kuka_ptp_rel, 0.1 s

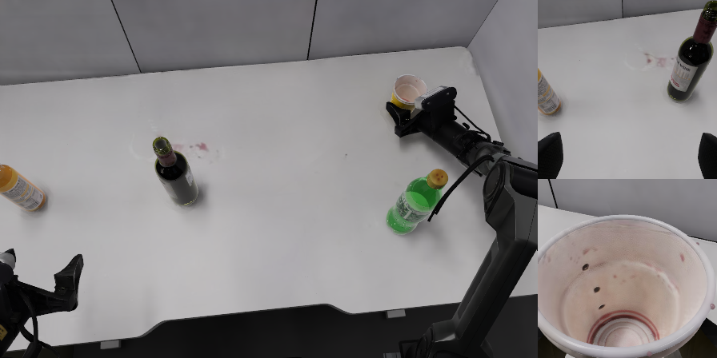R joints -23 137 -75 -68 -48 33, 537 -375 40, 83 40 -38, 43 -90 -2, 62. L joints -17 29 -39 7 52 -7, 184 276 281, 76 -12 -64, -17 -99 -1, 91. Camera 18 -27 925, 38 -3 -93, -9 -100 0

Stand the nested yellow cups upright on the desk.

R: PTP_REL {A1 0.06, A2 -1.08, A3 0.03, A4 -0.84, A5 0.47, A6 1.42}
R: GRIP(61.5)
L: GRIP(92.1)
